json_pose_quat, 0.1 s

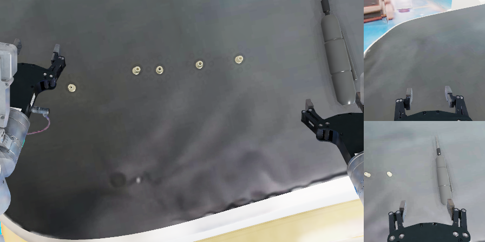R 466 -232 928, 82 10 -56, 14 -99 2, 71. L 568 234 908, 94 -13 -33, -14 -99 -1, 58. Camera 169 4 1776, 31 0 -95, -1 -100 0
{"right": {"position": [0.466, -0.232, 0.928], "rotation": [0.025, -0.882, -0.064, -0.467], "gripper": 0.071}, "left": {"position": [0.568, 0.234, 0.908], "rotation": [0.035, 0.813, -0.062, 0.578], "gripper": 0.058}}

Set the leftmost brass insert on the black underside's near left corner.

{"left": {"position": [0.562, 0.227, 0.907], "rotation": [0.021, 0.850, -0.079, 0.520], "gripper": 0.027}}
